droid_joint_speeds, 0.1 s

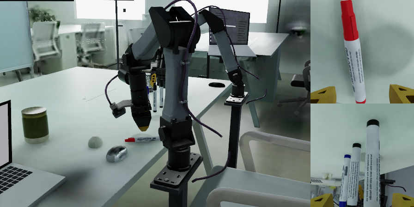R joints 20 113 80 -53 -45 91, 313 -163 95, -19 68 -71, -94 -33 -6, 45. L joints -35 88 53 -53 6 -67, 198 240 59, -4 -11 -99, 53 -84 7, 40. Camera -296 1189 468, 41 -87 -29, -91 -42 0

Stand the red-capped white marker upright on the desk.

[-0.05, -0.08, 0.00, -0.01, 0.00, 0.01, 0.52, 0.02, 0.07, -0.10, 0.16, 0.03, -0.03, 0.58]
